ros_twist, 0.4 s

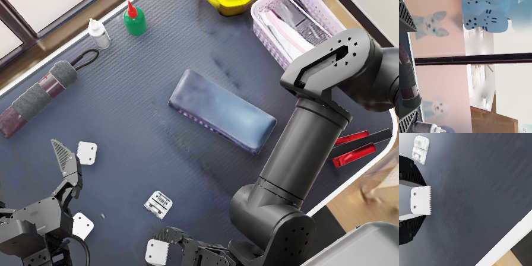R 203 142 18, 43 44 -79, -72 70 0, 45. L 478 228 165, 95 -15 -26, -16 -99 0, 108. Camera 203 43 960, 16 -10 -98, -55 -83 0

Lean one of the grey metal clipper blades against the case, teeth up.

right_twist: {linear: {x: -0.001, y: 0.000, z: 0.013}, angular: {x: 0.00, y: 0.00, z: 0.02}}
right_gripper: {position: 0.033}
left_twist: {linear: {x: 0.000, y: 0.000, z: 0.000}, angular: {x: 0.00, y: 0.00, z: 0.00}}
left_gripper: {position: 0.108}
